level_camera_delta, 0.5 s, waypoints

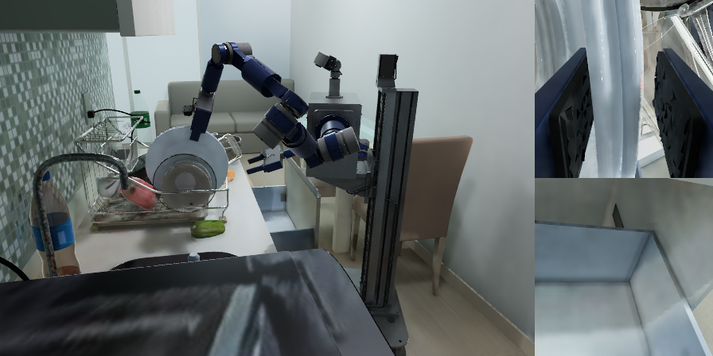R -88 635 1912, -92 36 12, 2 -26 97, 86. L -225 293 1209, -33 81 49, 4 -51 86, 23. Camera 573, 0 34 94, 100 0 0

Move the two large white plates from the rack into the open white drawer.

R501502495500497499500 L500498499500499500477
